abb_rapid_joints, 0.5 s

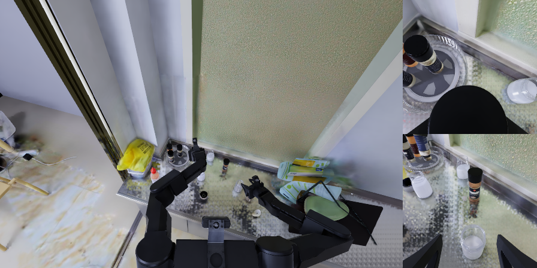R joints -35 63 68 -114 -63 -20 10, 433 -226 175, 78 45 -44, 50 -87 -1, 57. L joints 58 -6 -67 62 52 63 -47, 648 80 166, 68 16 -72, 23 -97 0, 37. Camera -110 68 1275, 64 -2 -77, 0 -100 3
T_ROB_R: MoveAbsJ [-35.3,62.8,68.0,-113.8,-63.1,-19.8,9.7], vmax, fine, tool0;
T_ROB_R: g_MoveTo 56.8;
T_ROB_L: MoveAbsJ [58.5,-6.4,-66.6,62.4,52.5,62.7,-47.2], vmax, fine, tool0;
T_ROB_L: g_MoveTo 37.3;

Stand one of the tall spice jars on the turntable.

T_ROB_R: g_MoveTo 58.5;
T_ROB_L: MoveAbsJ [59.8,-2.8,-59.7,45.2,55.0,59.7,-38.4], vmax, fine, tool0;
T_ROB_L: g_MoveTo 24.1;
